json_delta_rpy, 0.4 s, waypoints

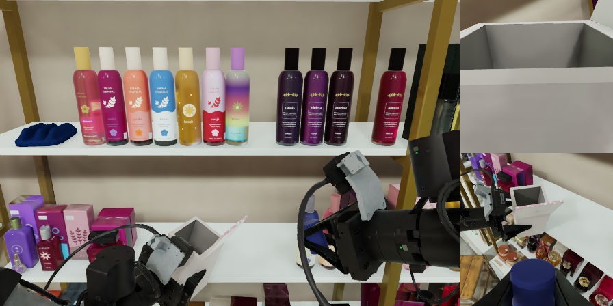R 238 -125 260, 66 63 -41, 68 -73 -2, 25. L 405 78 86, 84 -53 -11, -53 -78 -34, 82. Camera -124 -7 498, 95 -1 -32, -1 -100 0

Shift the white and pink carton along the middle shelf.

{"right": {"position": {"x": 7.2, "y": 39.5, "z": -49.2}, "rotation": {"roll": -2.1, "pitch": 1.3, "yaw": 6.5}, "grip": 0.00}, "left": {"position": {"x": -51.1, "y": -22.8, "z": 27.2}, "rotation": {"roll": 17.0, "pitch": -14.1, "yaw": -6.8}, "grip": 0.71}}
